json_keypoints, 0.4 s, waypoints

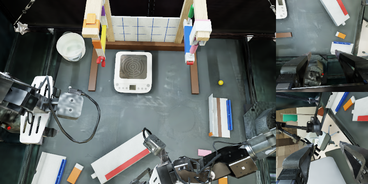R -229 54 214, -26 88 -40, 30 -32 -90, 60. L -56 242 281, -1 -16 -99, -100 0 1, 59. Camera -183 23 836, 36 2 -93, 5 -100 0
{"right": {"points": [-197.7, -50.9, 262.6, -240.5, 67.5, 250.2, -216.6, 41.5, 178.3]}, "left": {"points": [-54.9, 261.7, 399.2, -96.0, 242.0, 281.4, -16.9, 242.4, 280.2]}}

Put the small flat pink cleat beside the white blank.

{"right": {"points": [-174.9, -107.0, 230.5, -236.4, -8.9, 179.4, -219.2, -61.5, 121.0]}, "left": {"points": [-57.0, 258.1, 397.4, -98.2, 239.6, 279.2, -17.9, 239.0, 278.5]}}
